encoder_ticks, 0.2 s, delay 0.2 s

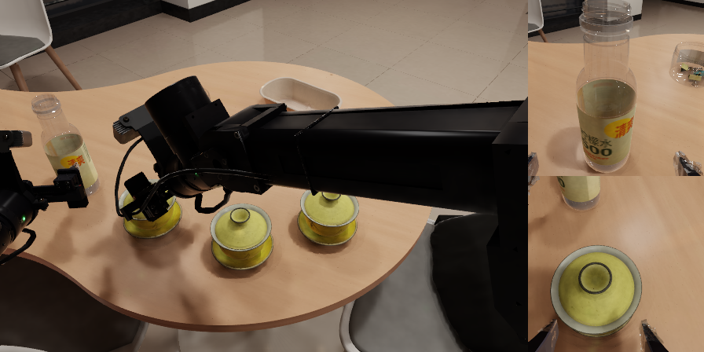R joints 47 125 102 -16 2 0, 426 130 123, 53 53 -66, 71 -71 1, 52. L joints 1 100 35 54 0 0, 462 318 121, 97 3 -23, 4 -100 1, 88. Camera 9 -11 510, 74 -1 -67, -3 -100 -2
2580,3468,3205,1860,2074,2044,52,2060,3190,2447,2662,2048,2053,88

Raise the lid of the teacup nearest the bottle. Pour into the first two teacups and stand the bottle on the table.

2581,3465,3208,1861,2070,2041,52,2060,3188,2447,2662,2048,2053,88
